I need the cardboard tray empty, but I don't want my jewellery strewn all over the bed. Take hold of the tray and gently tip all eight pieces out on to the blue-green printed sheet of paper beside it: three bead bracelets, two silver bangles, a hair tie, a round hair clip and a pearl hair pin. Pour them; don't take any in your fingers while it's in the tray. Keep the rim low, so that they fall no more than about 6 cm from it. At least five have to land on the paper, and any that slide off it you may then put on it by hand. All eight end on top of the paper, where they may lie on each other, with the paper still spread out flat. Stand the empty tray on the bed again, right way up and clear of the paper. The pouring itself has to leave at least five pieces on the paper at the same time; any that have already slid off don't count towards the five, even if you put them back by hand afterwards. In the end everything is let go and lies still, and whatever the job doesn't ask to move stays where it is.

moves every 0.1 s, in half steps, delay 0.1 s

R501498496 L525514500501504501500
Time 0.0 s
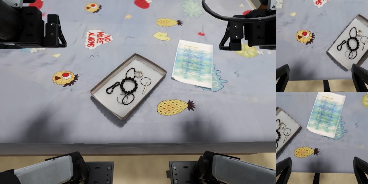C560 R564562320499588547600500502098 L442563320500588548600499502098

R501498493501502499500 L551528500503508500500
R501494487 L572538499506512500488
R503492483504502499500 L574534500510512501488
R504490476507504499500 L569528504513510501493
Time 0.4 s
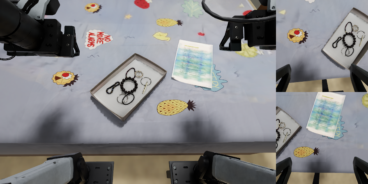C560 R564562320500588547600499502098 L451569319505589546600498494090

R503490477506504500500 L548516509513504501500
R504488476507504499500 L548518511514502500492
R504488476507504499500 L552524513514504500492
R506490472507506499500 L566532507513508499495
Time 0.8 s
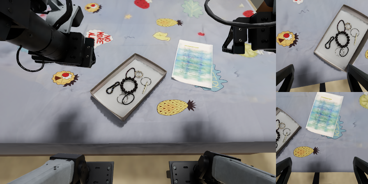C560 R565561317501587550600499500098 L463576319508587548599499485079

R503490477506504500500 L549520510513504499500
R504490476507504499500 L549520513513504499490
R506492475506506500500 L554522514516506499491
R504492470507506499500 L566532510514510497495
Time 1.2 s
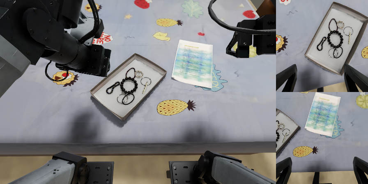C560 R566560313503585552600498497098 L473583319511586549598500478070

R501490476507504499500 L549522510513506499500
R500492475507504499500 L548520514514506497489
R503492475507506499500 L554524517516510496489
R504494470507506499500 L566536513516514496494
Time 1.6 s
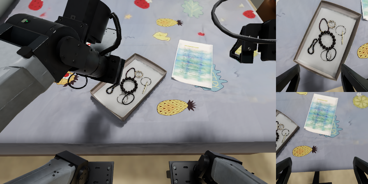C560 R566558310505583555600497495098 L482589319516585550595500470059

R504492476507506499500 L552526513513510496500
R501494476507504499500 L554526517514512494487
R501496476504504499500 L558532521516514493487
R503496475504506499500 L568548517514520494493
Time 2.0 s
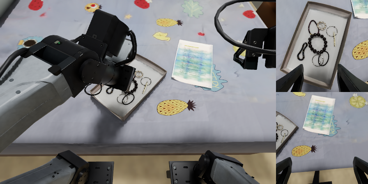C560 R567558306507582557600496493098 L491596319522583552592500462047

R500496480504504499500 L555536516513516496500
R500498480504504499500 L555532518516520493485
R501500479 L557532520517524492485
R503498480504504499500 L559540517517528492492
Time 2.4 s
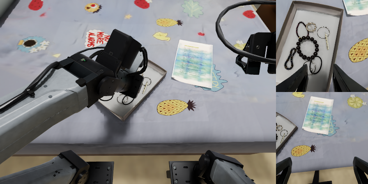C560 R567557304509580559600496491098 L497604320526581552589500455036

R500498483 L554534514513526493500
R499500487 L547522516514524492500
R499500490 L538514516513522490500
R499502493500502500500 L533516513511520492500
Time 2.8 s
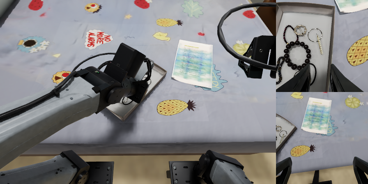C560 R567556302511579561599495489098 L503611321533579552584500446032

R496502493 L527518510508516494500
R497502492 L523514509508514494500
R499500493 L520510509507512496500
R499500493 L518510507507512496500
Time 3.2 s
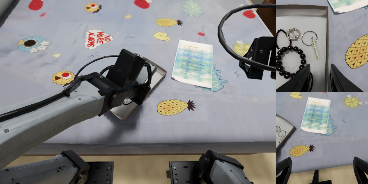C560 R568557301511579560599495488098 L506615321539577551580500440032

R497500494 L518510507507510496500
R497500494 L517514506504510496500
R497502494 L513508504504508496500
R499502496 L510502504503506497500
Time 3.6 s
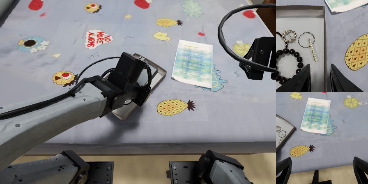C560 R567556301512578561599495488098 L507617322542576551578499437032

R500504497 L508498503504506499500
L507498504
L506498503
L506500503
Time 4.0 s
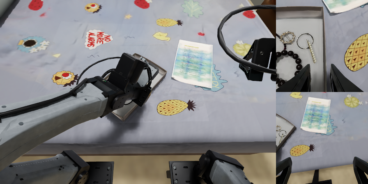C560 R567557300511579561599495488098 L508617322542575551577500436032

L504500501
hold
hold
hold
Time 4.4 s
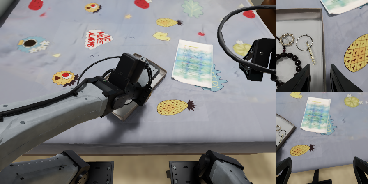C560 R567557300511579560599495488098 L509617322544574551576500435032

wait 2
L504522501
L508538503
L511546506
L511536509501496499500
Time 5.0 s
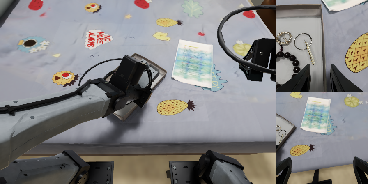C560 R567557300511579560599495488098 L508623322542576549576500435032

L514518511504496496500
L514510511506496494486
L510508510504496496486
L507510507503496497492
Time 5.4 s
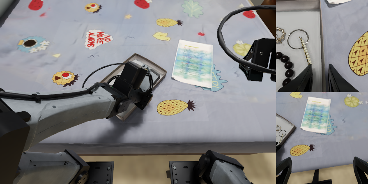C560 R567557300511579560599495488098 L510627323543575549575500434019

L508512506
L507514504
L506514503
L504506504
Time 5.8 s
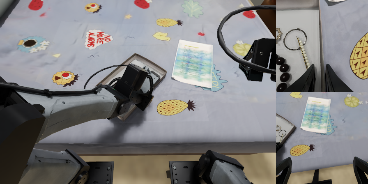C560 R567557300511579560599495488098 L511629323544575549575500434019

L503500506
L503496506
L501498504
hold
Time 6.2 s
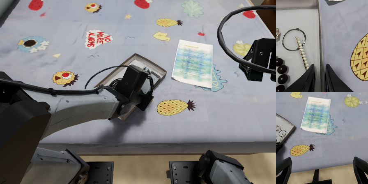C560 R567557300511579560599495488098 L511630323544575550575500434019

L501500501500496500481
L500500500500496500481
L500498500500496500494
hold
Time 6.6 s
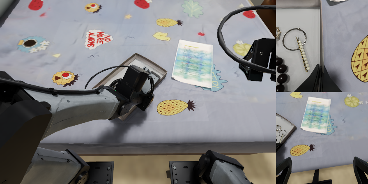C560 R567557300511579560599495488098 L511630323543575551576500435003

hold
hold
L499472501
L499444501
L504402501497500494498
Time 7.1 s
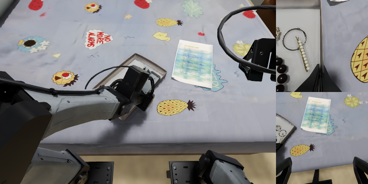C560 R567557300511579560599495488098 L511630323542575550577499436003

L511364506496500490498
L538346521492498477498
L557348528484494467498
L571376531475492463498
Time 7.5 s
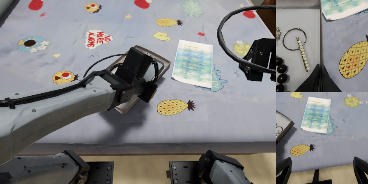C560 R567557300511579560599495488098 L516609326547573549578491438003

L576400531468490462498
L576428534468490465498
L573438534472490466498
L569438535479490467498
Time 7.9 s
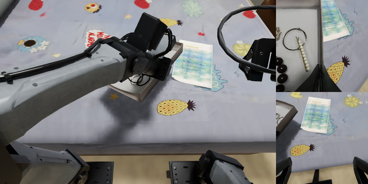C560 R567557300511579560599495488098 L526599331555572542579472445003

L572432538483488466498
L573430540487490467498
L569432538490492470498
L559440534493494473498
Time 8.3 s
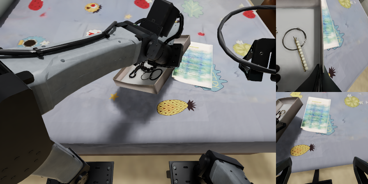C560 R567557300511579560599495488098 L537593338562569539578455456003

L548446528494494477498
L540450523497496480498
L537450520500498480498
L533452518503498483498
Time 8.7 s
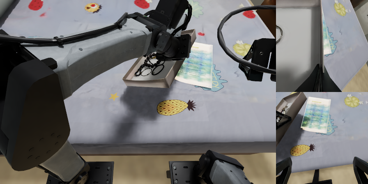C560 R567557300511579560599495488098 L542591341564567538576448461003

L530454518504500484498
L530452518504500484498
L528450520507500484498
L528450520507500484498
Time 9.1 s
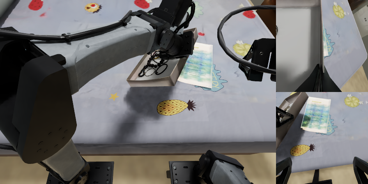C560 R567557300511579560599495488098 L544590343565566538576444465003

L525452517509502486498
L524454516510502487498
L518454513510504487498
L518454513511504489498
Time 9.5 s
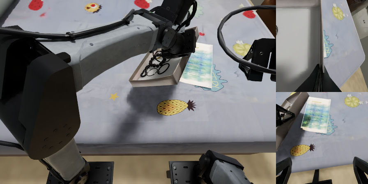C560 R567557300511579560599495488098 L546590343566565537575443467003

L517454514511504489498
L517454514511504489498
L514458511510504490498
L510472507507504493498
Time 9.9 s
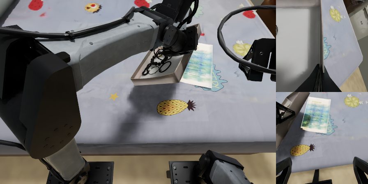C560 R567557300511579560599495488098 L547587344568563538573442465003

L503488503
hold
hold
hold
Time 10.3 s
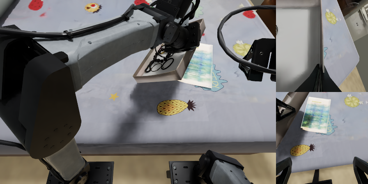C560 R567557300511579560599495488098 L548584345570560538571440463003

hold
hold
hold
hold
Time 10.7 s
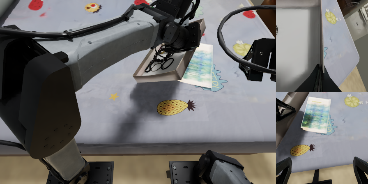C560 R567557300511579560599495488098 L548584345570560538571441463003

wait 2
L520492514496496493498
L542482528493492484498
L564472544489486477498
L572466550486482469498
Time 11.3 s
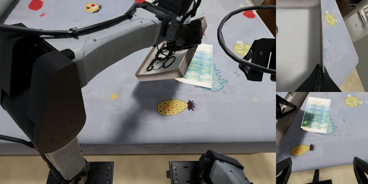C560 R567557300511579560599495488098 L552583349571558540570437465003

L568466540484484470498
L569468541484482467498
L571466545484480465498
L562472540487482467498
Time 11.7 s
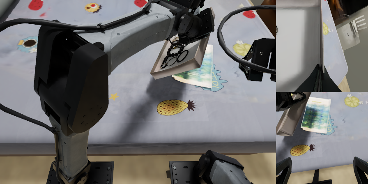C560 R567557300511579560599495488098 L561579355575551542564428473003

L565476543487482462498
L566474547487480459498
L555474541490482465498
L554472543492482460498
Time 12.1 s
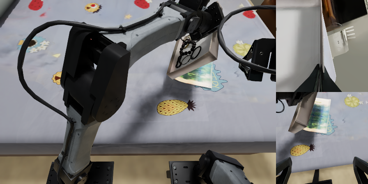C560 R567557300511579560599495488098 L572577363580540546552416482003

L555470541492482455498
L558468547493480448498
L557472545494480446498
L545480537493484448498
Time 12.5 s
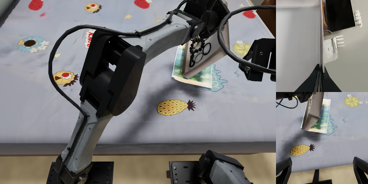C560 R567557300511579560599495488098 L579577369582528550539409488003

L535482533494486449498
L524476527496488450498
L516476524497488452498
L508478517497490452498
